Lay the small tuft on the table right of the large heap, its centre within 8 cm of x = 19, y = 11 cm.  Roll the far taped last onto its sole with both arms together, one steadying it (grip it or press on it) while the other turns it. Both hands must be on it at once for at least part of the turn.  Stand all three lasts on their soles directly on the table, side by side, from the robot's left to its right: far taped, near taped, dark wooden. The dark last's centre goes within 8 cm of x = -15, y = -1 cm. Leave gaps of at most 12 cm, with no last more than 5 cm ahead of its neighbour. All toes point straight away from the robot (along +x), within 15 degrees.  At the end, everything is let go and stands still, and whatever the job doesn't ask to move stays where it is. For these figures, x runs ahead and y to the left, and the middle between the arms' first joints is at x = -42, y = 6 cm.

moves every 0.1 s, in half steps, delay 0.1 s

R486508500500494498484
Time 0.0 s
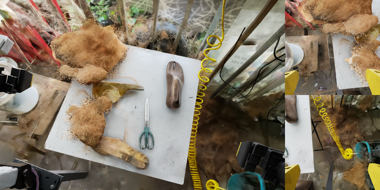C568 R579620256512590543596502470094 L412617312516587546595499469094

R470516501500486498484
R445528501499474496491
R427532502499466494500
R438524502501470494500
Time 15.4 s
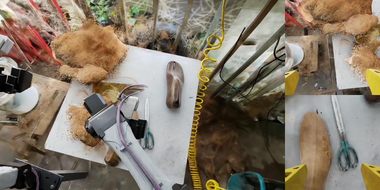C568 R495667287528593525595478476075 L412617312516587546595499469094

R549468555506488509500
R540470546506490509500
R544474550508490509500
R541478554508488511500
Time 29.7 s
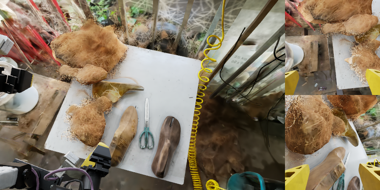C568 R464661265497544590553424539068 L412617312516587546595499469094

R468490527520490499500
R474496528516492501500
R482502525512496502500
R487500522511496502500
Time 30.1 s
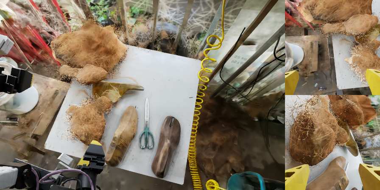C568 R459663267492538592546420538068 L412617312516587546595499469094

R488496524509498505500
R490498524509498505500
R492500524507498503500
R491502522507498503500
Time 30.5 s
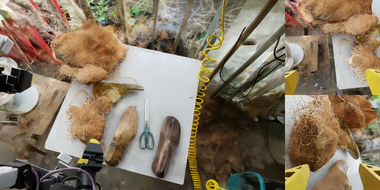C568 R457665269490536593545418536068 L412617312516587546595499469094

R495498519505498503500
R496494515505500503500
R498490512505500503500
R498490512505500505500
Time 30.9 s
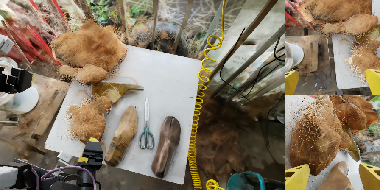C568 R457666270489535593544418536068 L412617312516587546595499469094

R498490512505502505500
R500492510
R502494510
R501494506
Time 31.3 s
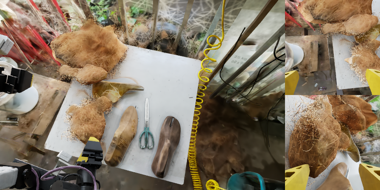C568 R456666270489534593545418535068 L412617312516587546595499469094

R501496504
hold
hold
hold
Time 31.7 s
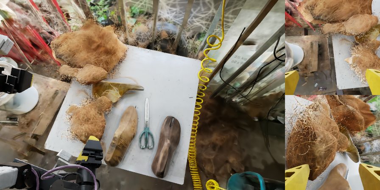C568 R456665271489533594546418535068 L412617312516587546595499469094

hold
R505508517502498498500
R510516535506496497500
R507520545504496497500
R497520547
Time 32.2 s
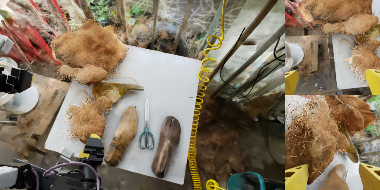C568 R458667274490532594545417533068 L412617312516587546595499469094

R484508541502494502500
R476500538503492506500
R472492539503494508500
R472488541503494508500
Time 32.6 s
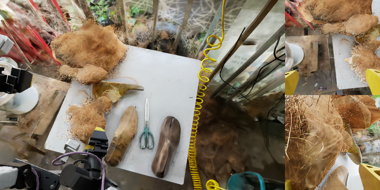C568 R460672281491533594543416533068 L412617312516587546595499469094

R474490541503494508500
R476494540501494506500
R478496538501494506500
R477496536501494506500
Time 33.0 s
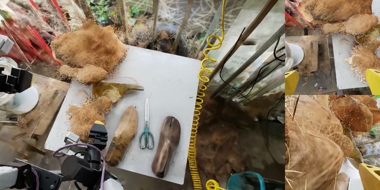C568 R458673287491532594544416533068 L412617312516587546595499469094

R479496532501494506500
R478494528501494506500
R479490518503494506460
R482488511503494506460
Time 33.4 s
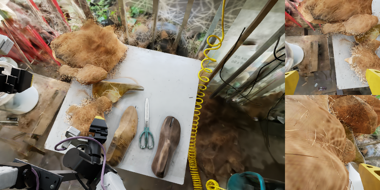C568 R458674292491533594544416533059 L412617312516587546595499469094

R483486505503494506460
R483486505501496506471
R485488505501496504481
R486492502498496502491
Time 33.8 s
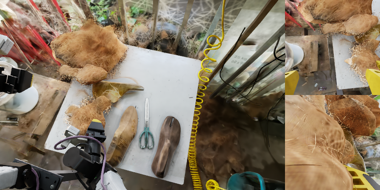C568 R457673292490531594545417532010 L412617312516587546595499469094

R488494502498496502491
R492496501500498502491
R496478501
R498460500
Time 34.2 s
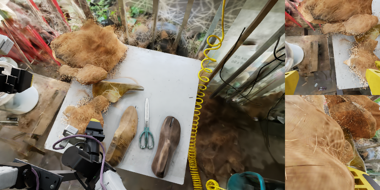C568 R455673293488532594545417534010 L412617312516587546595499469094

R500440500
R500420498
R502424498
R500434498505500505491
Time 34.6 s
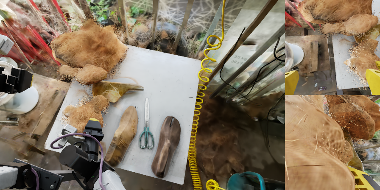C568 R455670293489533594543417535010 L412617312516587546595499469094

R502454498503500506491
R504470497
R502468498
R502466500505500505491
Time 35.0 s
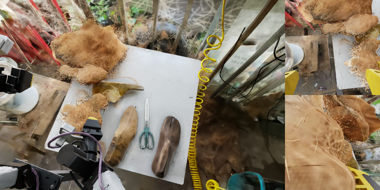C568 R455667293488534593542417535010 L412617312516587546595499469094

R500466500505500505491
R500472500505502505491
R500486500
hold
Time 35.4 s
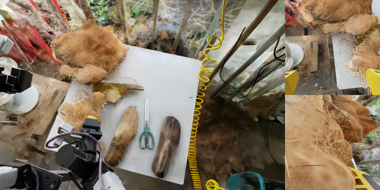C568 R455663293488532594544417534010 L412617312516587546595499469094

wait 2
R519486503500500500491
R537472506502498500491
R569446511502494500491
R596430515502490500491
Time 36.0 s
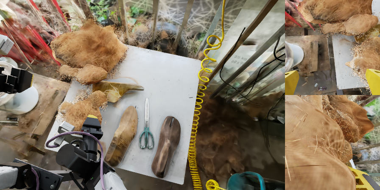C568 R458660293488531594545417533010 L412617312516587546595499469094

R607426525500486500491
R604430530500480498491
R584456531497478494491
R565484528494476491492
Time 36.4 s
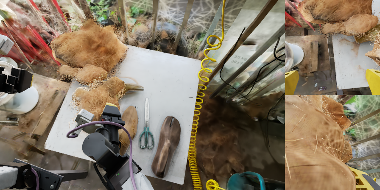C568 R477642299486526596549418529010 L412617312516587546595499469094

R551502526492474489492
R526522512488476488492
R529518518491478491492
R532512525493478493492
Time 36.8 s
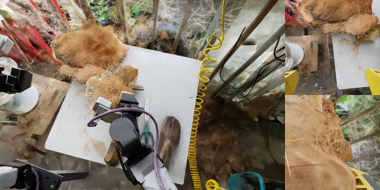C568 R488637306481526595546417531009 L412617312516587546595499469094

R541500538495476495492
R533498531495482497492
R528488536498480498492
R523486541498476498492
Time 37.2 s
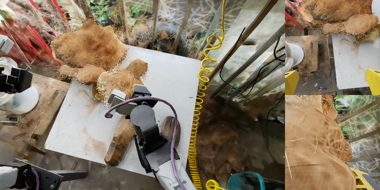C568 R497636312478527594543417535009 L412617312516587546595499469094

R529488552498474498492
R525504543496480499492
R521524545493480497492
R518536548489476496492
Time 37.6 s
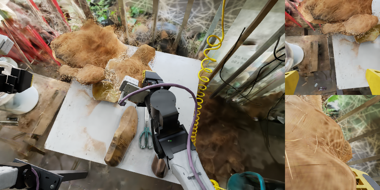C568 R505628320472523593543416533009 L412617312516587546595499469094

R526530563491474495492
R524526547491480497492
R522532549493480497492
R514544552491478497492
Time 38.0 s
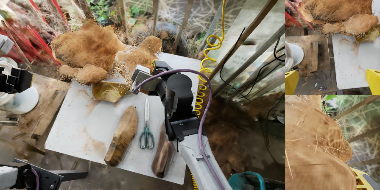C568 R512628329467523592540416536009 L412617312516587546595499469094

R519550568491476497492
R516552550491482497492
R516564548492482499492
R506570550492480499492
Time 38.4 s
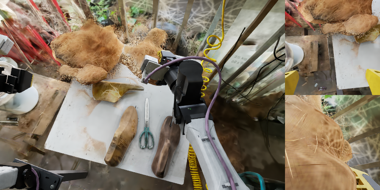C568 R517630338462523590538415537009 L412617312516587546595499469094

R507576566494478501492
R502568548494482501492
R503574544494486501492
R497576545496486501492
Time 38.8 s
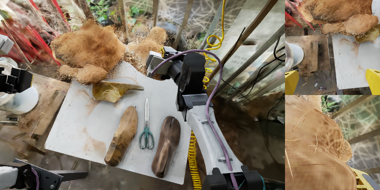C568 R519637347457524587536416541009 L412617312516587546595499469094

R493582558500484500492
R497576543498488500492
R500586540496488501492
R499584543496488501492
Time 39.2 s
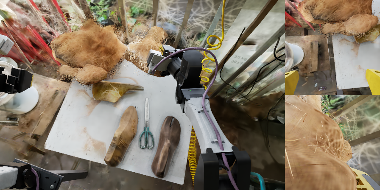C568 R519645354454524586534416542009 L412617312516587546595499469094

R497586555500486500492
R496578539496488501492
R497590531494490501492
R496590525494490501492
